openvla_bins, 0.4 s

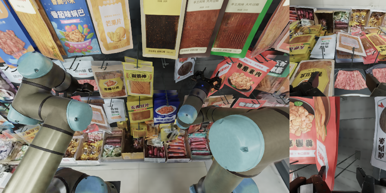R 347 -130 774, 55 -70 46, -83 -40 39, 61. L -300 -20 703, 0 21 98, -100 3 0, 87. Camera 1718, -3 -66 -75

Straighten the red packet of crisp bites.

118 122 134 128 123 121 176 128 128 128 128 128 128 255
